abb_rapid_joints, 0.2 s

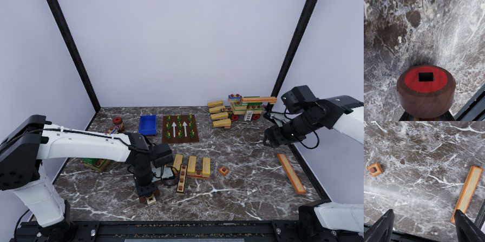R joints 19 64 64 -66 1 1, 241 -328 200, 40 11 -91, 27 -96 0, 63. L joints -66 99 65 -58 -1 2, 125 140 54, -1 3 -100, -91 -41 0, 31. Camera -179 3 660, 76 1 -65, 0 -100 -1
T_ROB_R: MoveAbsJ [19.0,64.0,64.4,-65.9,0.7,0.6], vmax, fine, tool0;
T_ROB_R: g_MoveTo 63.0;
T_ROB_L: MoveAbsJ [-66.2,98.6,64.8,-58.2,-0.7,1.9], vmax, fine, tool0;
T_ROB_L: g_MoveTo 31.0;

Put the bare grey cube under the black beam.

T_ROB_R: g_MoveTo 64.0;
T_ROB_L: MoveAbsJ [-66.2,98.8,63.8,-56.8,-0.7,1.7], vmax, fine, tool0;
T_ROB_L: g_MoveTo 0.0;
